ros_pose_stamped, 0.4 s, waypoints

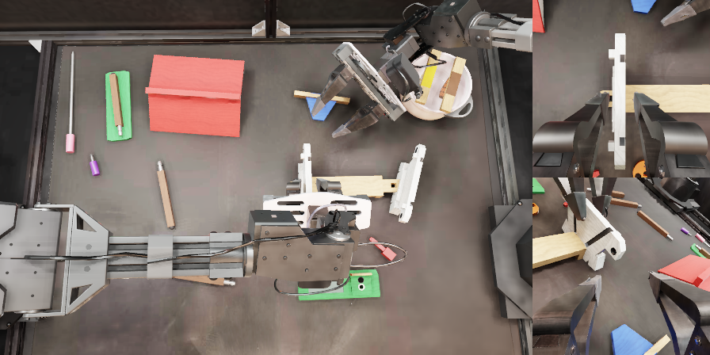R 230 -99 75, -64 72 -28, 58 69 44, 46. L 124 -65 72, 49 2 -87, 1 -100 -2, 23. Camera 4 -1 705, 20 1 -98, -1 -100 -1
right_pose: {position: {x: 0.2299, y: -0.0992, z: 0.0751}, orientation: {x: -0.145, y: -0.788, z: -0.368, w: 0.472}}
right_gripper: {position: 0.0459}
left_pose: {position: {x: 0.1236, y: -0.0646, z: 0.0718}, orientation: {x: -0.968, y: -0.002, z: -0.252, w: 0.009}}
left_gripper: {position: 0.0230}

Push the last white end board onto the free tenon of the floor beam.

right_pose: {position: {x: 0.2238, y: -0.1089, z: 0.0874}, orientation: {x: -0.128, y: -0.813, z: -0.336, w: 0.459}}
right_gripper: {position: 0.0301}
left_pose: {position: {x: 0.1111, y: -0.0642, z: 0.0952}, orientation: {x: -0.968, y: -0.003, z: -0.252, w: 0.010}}
left_gripper: {position: 0.0242}
